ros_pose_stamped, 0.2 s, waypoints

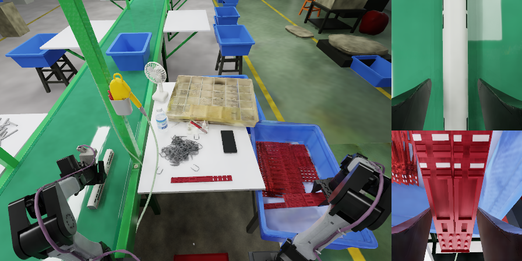R 222 -531 36, -3 -5 -100, -100 -3 3, 56. L 361 456 39, 74 2 -67, 2 -100 -1, 58. Camera -94 0 816, 69 -1 -73, -3 -100 -1
right_pose: {position: {x: 0.2225, y: -0.5309, z: 0.0359}, orientation: {x: 0.718, y: -0.696, z: 0.007, w: 0.026}}
right_gripper: {position: 0.0563}
left_pose: {position: {x: 0.3609, y: 0.4555, z: 0.0395}, orientation: {x: -0.914, y: -0.006, z: -0.405, w: 0.008}}
left_gripper: {position: 0.0584}

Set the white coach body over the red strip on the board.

right_pose: {position: {x: 0.2340, y: -0.5346, z: 0.0556}, orientation: {x: 0.714, y: -0.698, z: 0.031, w: 0.026}}
right_gripper: {position: 0.0149}
left_pose: {position: {x: 0.3529, y: 0.4537, z: 0.0233}, orientation: {x: -0.918, y: -0.013, z: -0.397, w: 0.003}}
left_gripper: {position: 0.0592}
